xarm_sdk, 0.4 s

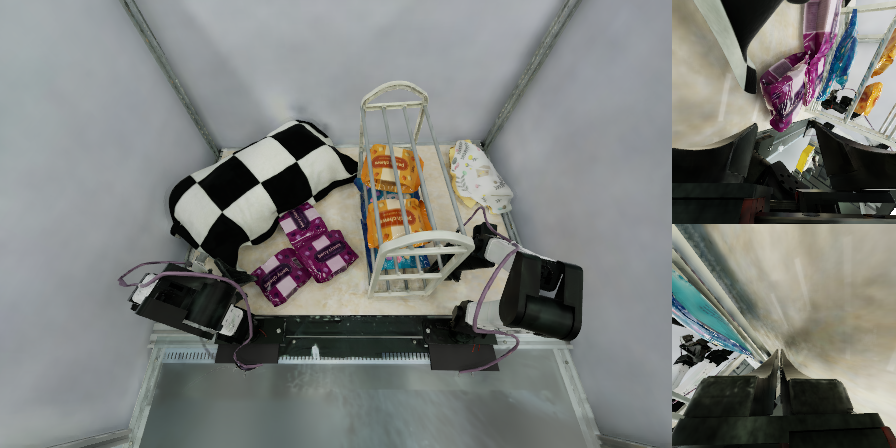R 174 -244 18, 21 57 -80, -41 -69 -60, 3. L 112 311 92, 58 -59 -56, 30 -49 82, 90. Camera -115 17 856, 49 4 -87, 0 -100 -4
right.set_servo_cartesian([173.8, -243.7, 18.1, -143.1, 5.2, -26.9])
right.set_gripper_position(31)
left.set_servo_cartesian([112.4, 310.7, 91.9, 124.4, -6.2, 40.7])
left.set_gripper_position(843)

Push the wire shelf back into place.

right.set_servo_cartesian([167.2, -259.1, 26.9, -143.2, 5.9, -25.4])
right.set_gripper_position(40)
left.set_servo_cartesian([112.3, 310.5, 91.8, 124.4, -6.1, 40.7])
left.set_gripper_position(850)
